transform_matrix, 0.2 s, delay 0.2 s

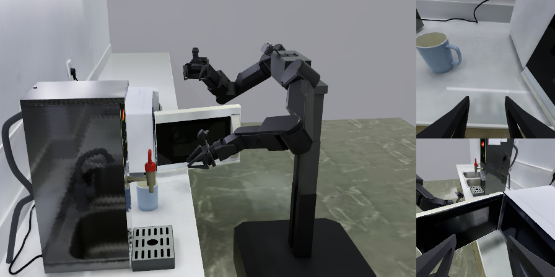R 535 -38 355, 29 93 -21, 96 -29 -1, 64. L 568 336 106, 92 1 -39, 4 -100 5, 45. Base. Camera 645 1984 808, -8 -94 -34, -100 9 0
right matrix: 0.070 0.956 0.286 0.535 0.203 -0.294 0.934 -0.038 0.977 -0.008 -0.214 0.355; gripper: 0.064
left matrix: 0.384 0.036 0.923 0.568 0.058 -0.998 0.015 0.336 0.922 0.048 -0.385 0.106; gripper: 0.045
base: 0.000 0.000 0.000

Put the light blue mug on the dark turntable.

right matrix: 0.022 0.993 0.117 0.509 0.146 -0.119 0.982 0.003 0.989 -0.004 -0.147 0.352; gripper: 0.090
left matrix: 0.390 0.300 0.870 0.610 0.145 -0.954 0.264 0.354 0.909 0.024 -0.416 0.100; gripper: 0.040
